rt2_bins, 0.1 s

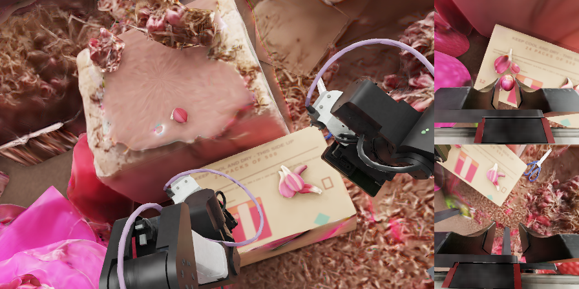R 220 -146 381, 47 18 -86, 38 -93 1, 57. L 355 159 219, 75 9 -66, 12 -99 -1, 35. Camera 2 3 1114, 49 6 -87, -46 -83 -31

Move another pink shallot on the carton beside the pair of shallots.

0 128 128 128 128 128 128 86 128 128 124 128 128 128 171
